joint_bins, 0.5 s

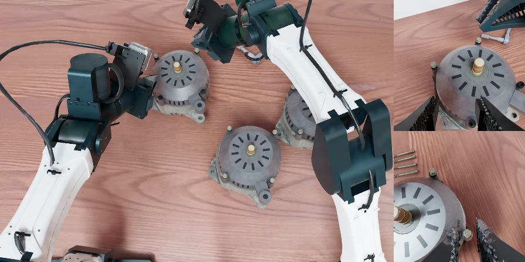R joints 25 130 117 -38 -34 -34, 481 74 171, 23 72 -65, 95 -31 -1, 15. L joints -6 75 49 -11 17 11, 377 168 202, 74 -35 -58, -42 -91 0, 29. Camera -3 1 921, 35 8 -93, 5 -100 -7

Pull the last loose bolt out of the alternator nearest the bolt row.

128 128 124 132 128 128 43 116 140 121 157 125 124 81
